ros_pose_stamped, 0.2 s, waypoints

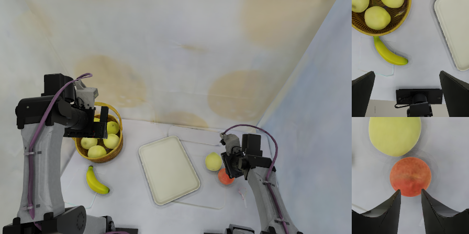R 258 -234 103, 46 20 -87, 41 -91 0, 27. L 272 273 319, 49 0 -87, -1 -100 0, 87. Camera -60 -34 850, 62 4 -78, 5 -100 -1
right_pose: {position: {x: 0.2576, y: -0.2344, z: 0.1032}, orientation: {x: -0.945, y: -0.202, z: -0.253, w: 0.052}}
right_gripper: {position: 0.0266}
left_pose: {position: {x: 0.2718, y: 0.2727, z: 0.3194}, orientation: {x: 0.968, y: -0.004, z: 0.252, w: 0.001}}
left_gripper: {position: 0.0870}

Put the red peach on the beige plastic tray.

right_pose: {position: {x: 0.2572, y: -0.2340, z: 0.1034}, orientation: {x: -0.943, y: -0.207, z: -0.256, w: 0.051}}
right_gripper: {position: 0.0868}
left_pose: {position: {x: 0.2719, y: 0.2727, z: 0.3196}, orientation: {x: 0.968, y: -0.004, z: 0.253, w: 0.001}}
